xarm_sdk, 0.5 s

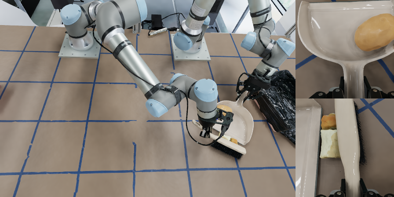R 640 346 57, 23 35 -91, 83 -55 0, 23. L 456 559 68, 34 -22 -91, -56 -83 0, 31. Camera 874 2 792, -50 7 -86, 3 100 6
right.set_servo_cartesian([639.9, 345.6, 57.3, 179.9, -24.7, 56.6])
right.set_gripper_position(226)
left.set_servo_cartesian([456.1, 559.0, 68.3, -179.8, -23.9, -33.9])
left.set_gripper_position(298)

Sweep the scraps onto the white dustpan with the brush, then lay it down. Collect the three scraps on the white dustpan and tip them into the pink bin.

right.set_servo_cartesian([570.4, 393.0, 65.6, 179.8, -24.8, 56.6])
right.set_gripper_position(0)
left.set_servo_cartesian([456.2, 559.7, 68.3, -179.8, -23.9, -33.8])
left.set_gripper_position(0)
